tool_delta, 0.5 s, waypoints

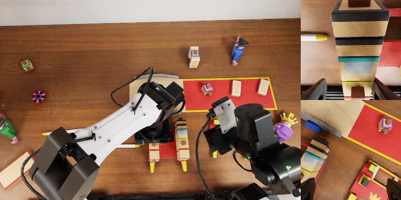R 194 607 160, -21 81 54, 88 -8 47, 77. L 5 693 126, -2 97 -25, 100 2 2, 49. Camera 793, 0 93 36, 100 0 0

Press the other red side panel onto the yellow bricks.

R445552545513456427501 L503401412479575534501
